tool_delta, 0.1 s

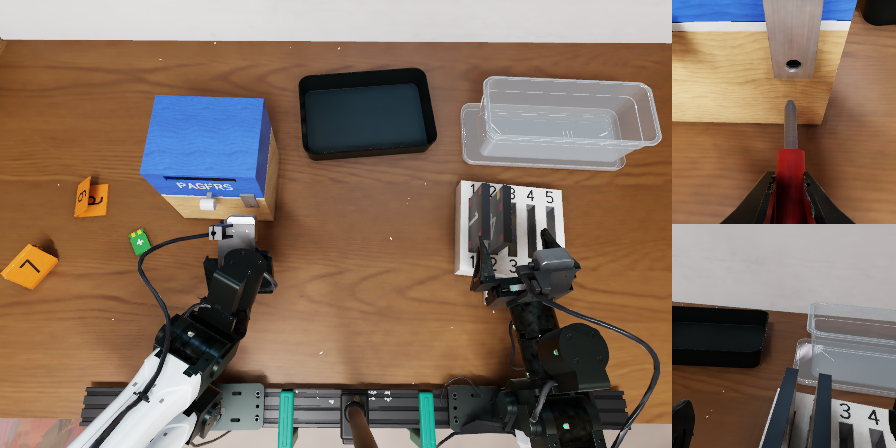R 261 605 178, -9 9 99, 99 -6 10, 91. L -150 698 200, -2 62 78, 100 3 0, 12. Camera 786, 0 95 32, 100 0 0

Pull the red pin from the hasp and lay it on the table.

R500500500500500500500 L501501500500500500488
